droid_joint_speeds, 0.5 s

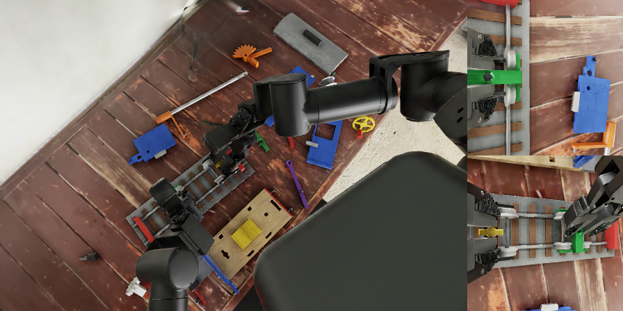R joints -20 -42 50 -111 1 45 45, 352 -90 94, 8 49 -87, 99 -16 0, 14. L joints -12 29 -47 -102 68 40 53, 376 78 54, 49 -7 -87, -16 -99 -1, 18. Camera 180 48 953, 18 -20 -96, -75 -66 0

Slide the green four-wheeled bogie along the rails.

[0.00, 0.01, 0.01, 0.03, 0.01, -0.02, -0.01, 1.00, 0.00, 0.02, 0.01, 0.00, 0.00, 0.00, -0.01, 1.00]
